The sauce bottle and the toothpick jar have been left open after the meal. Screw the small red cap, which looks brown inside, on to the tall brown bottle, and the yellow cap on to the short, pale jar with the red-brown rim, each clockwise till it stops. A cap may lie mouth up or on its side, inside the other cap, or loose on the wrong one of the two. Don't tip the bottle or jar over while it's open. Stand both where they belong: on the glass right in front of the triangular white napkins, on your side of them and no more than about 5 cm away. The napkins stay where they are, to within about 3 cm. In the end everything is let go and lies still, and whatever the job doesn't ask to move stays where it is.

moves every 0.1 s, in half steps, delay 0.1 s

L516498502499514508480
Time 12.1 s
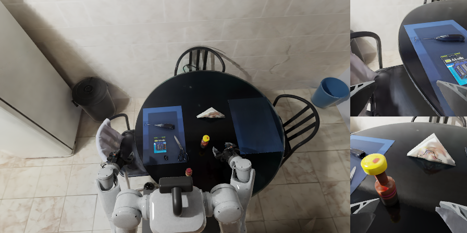C561 R563803366470559575594504534080e565787245 L415804359517560578598497481079e430787237

L533496505498530516480
L554492509497536519488
L566492511496534517500
L552492509497522510500
L552490509498522512500
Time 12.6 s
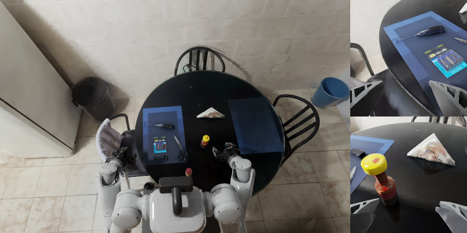C561 R563803366470559575594504534080e565787245 L426802361527564572591508458059e419784239

L562488512498528516500
L552488509500522512500
L552490509497522510500
L562490512496530515500
L548488511500524512500
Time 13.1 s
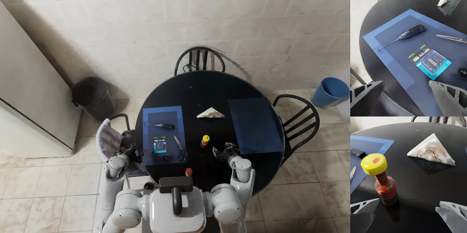C561 R563803366470559575594504534080e565787245 L439800363534569564579516441059e409781247

L550490509500522512500
L562490510498528516500
L550488509500522512500
L548490511498522512500
L560490512496528515500
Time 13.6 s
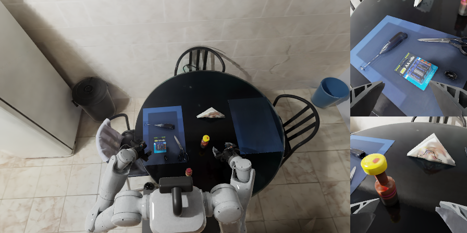C561 R563803366470559575594504534080e565787245 L452797365538574555562523425059e399778261

L546488512500522512500e487492566
L548488511500522512500e496492569
L564488511498528514500
L546488512500522512500
L546488512500522512500
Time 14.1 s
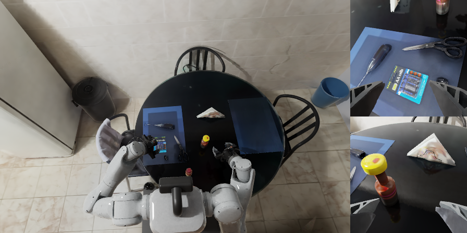C561 R563803366470559575594504534080e565787245 L466795367541579545541528413059e395774281

L558488512498528516500
L546488512500522512500
L548488513500522512500
L560488512498528514500
L548486511500522512500
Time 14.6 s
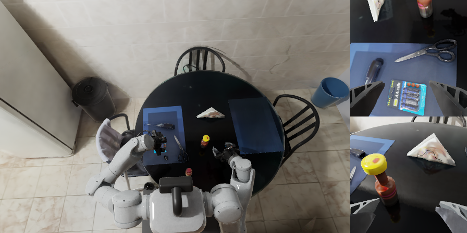C561 R563803366470559575594504534080e565787245 L479793369540585535519530406059e397767299

L546488512500522512500e518456570
L560488512498528514500e530444585
L546488514500522512500
L546490512500522514500
L558488512498528516500
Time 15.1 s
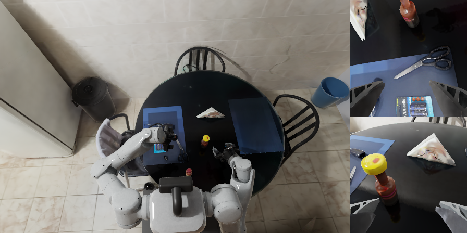C561 R563803366470559575594504534080e565787245 L491790372537589525496529404059e404757317

L548488510500522512500e534446556
L544488512500520512500e535438552
L553488515499526518500
L548488510500522512500
L546490512500520512500
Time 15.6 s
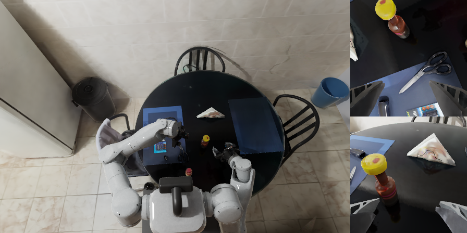C561 R563803366470559575594504534080e565787245 L505787373530594516471525408059e416745331

L556490510498526516500e566436541
L548488510500522512500e553434533
L541490517502520514500
L557492514498526516500
L549490507498522512500
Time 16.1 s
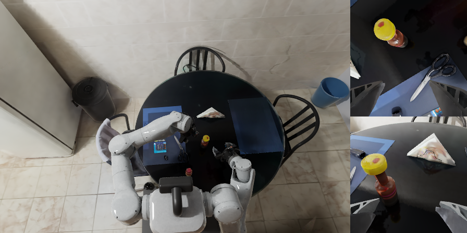C561 R563803366470559575594504534080e565787245 L518785375522597509450519416059e431734339

L546490510500520512500e566446511
L556492510498526514500e588436506
L544490512502520512500
L540494513500518512500
L547498508498522514500
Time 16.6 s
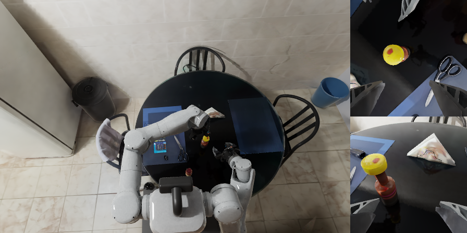C561 R563803366470559575594504534080e565787245 L531783377513599503431511428059e451723341

L553496503500520512500e591464483
L535506505499516510500e572468482
L520514513502516512500
L517518508501514510500
L517514504499510508500
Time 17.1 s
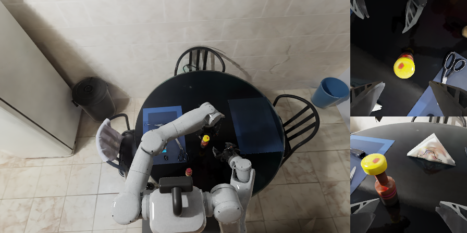C561 R563803366470559575594504534080e565787245 L541784377504600501419503442059e470718337

L512512500499508506500e540492482
L508508501e525486488
L497506510
L497508506
L500512500
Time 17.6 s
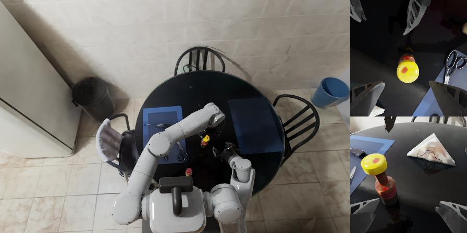C561 R563803366470559575594504534080e565787245 L543786378500600500416500445059e477717334

L502514498
L500512500e504492497
L500508500e506488497
L495502507
hold
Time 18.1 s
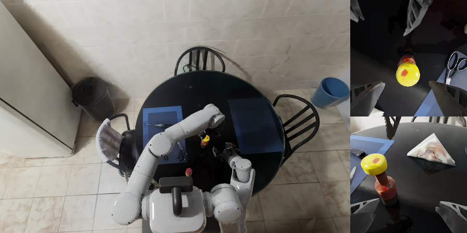C561 R563803366470559575594504534080e565787245 L543789377500600500416500445059e477717334

hold
hold
L502520498
L500542498500504500500
L497550496
L498546498
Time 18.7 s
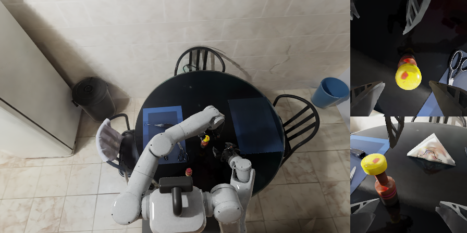C561 R563803366470559575594504534080e565787245 L543794377500600500415500447059e477719334

L500536498
L500530498
L498516500500500500469
L498508500500500500469
L498502500500498500481
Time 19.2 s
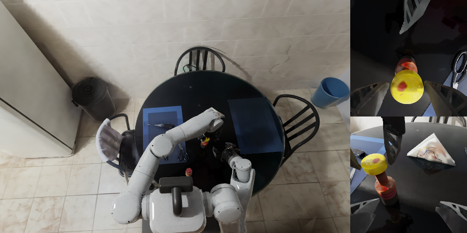C561 R563803366470559575594504534080e565787245 L543800377500600500415500447044e477722334

L498502500500498500488
L498502500500500500488
L498502502500500500488
hold
hold
